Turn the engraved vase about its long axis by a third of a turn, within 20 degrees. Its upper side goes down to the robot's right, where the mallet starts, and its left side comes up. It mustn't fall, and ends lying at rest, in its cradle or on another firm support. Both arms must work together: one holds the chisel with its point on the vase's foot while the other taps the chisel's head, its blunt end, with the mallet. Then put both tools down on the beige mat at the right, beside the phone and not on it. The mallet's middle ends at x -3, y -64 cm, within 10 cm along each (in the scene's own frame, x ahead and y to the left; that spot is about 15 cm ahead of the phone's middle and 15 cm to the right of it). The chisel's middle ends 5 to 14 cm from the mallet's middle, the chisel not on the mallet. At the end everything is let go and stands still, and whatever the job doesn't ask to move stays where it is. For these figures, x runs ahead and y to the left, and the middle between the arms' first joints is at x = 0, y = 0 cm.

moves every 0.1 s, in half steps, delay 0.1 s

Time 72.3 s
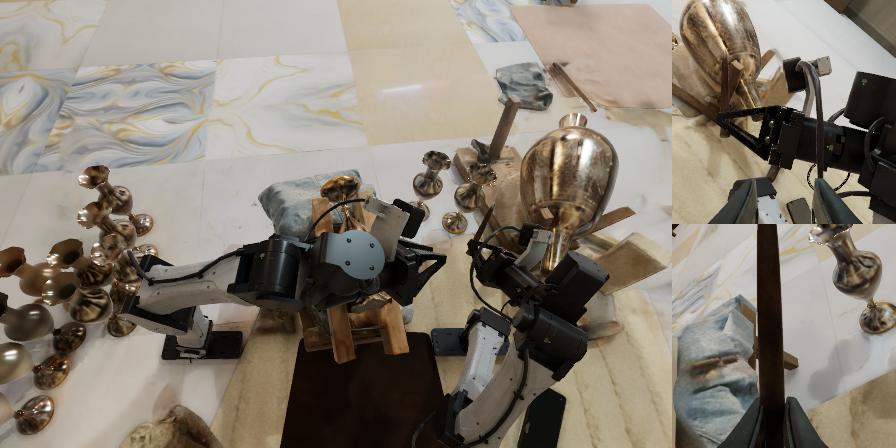C560 R571651328468537587581558505011 L535613301589527537546446430026

R587536552482532488491 L449500508501492510500
R573532542484524488491 L465512512501492512500
R581532537484530488491 L473516509501494512500
R595532533482540488491 L475512509501494510500
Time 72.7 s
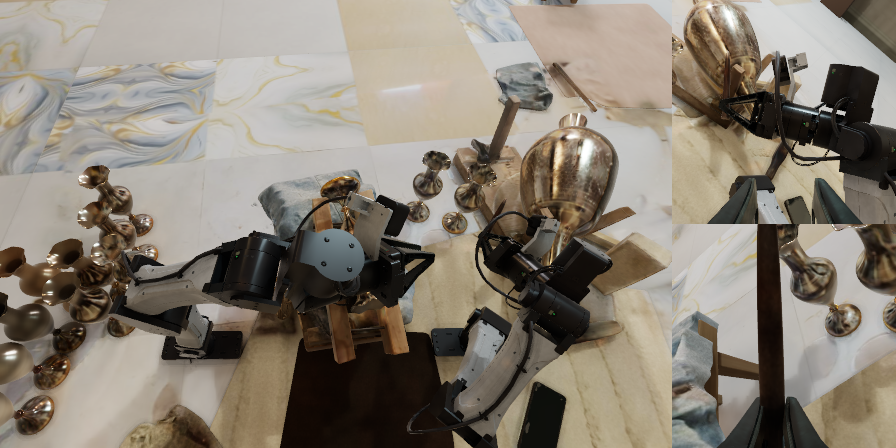C560 R578656334472544586582558497011 L532612300588527538547446430026

R612538531480548488491 L477510509501494508500
R614546525475544489491 L479506507501496506500
R606550514473538489491 L482500504
R603550504471536489491 L486496504
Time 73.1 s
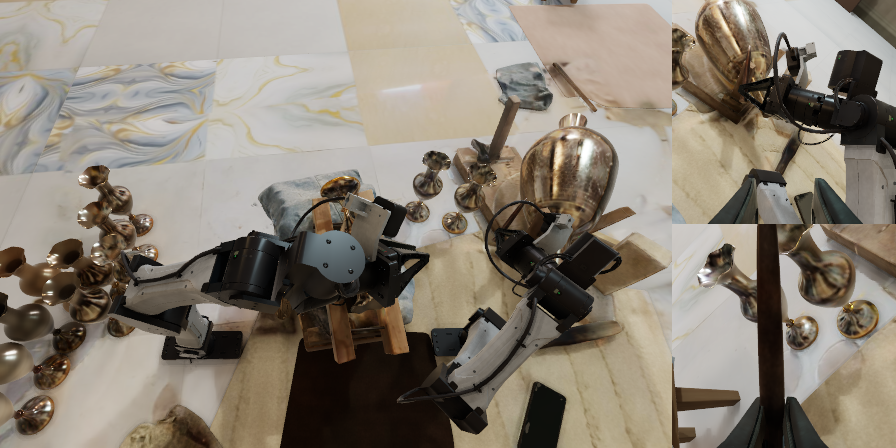C560 R591660338490551585578557475011 L530613301586530540550448431026

R604552492469536490491 L494498501
R603554482467534490491
R597556468463532492491 L504502500
R592558459459530493491 L504502500
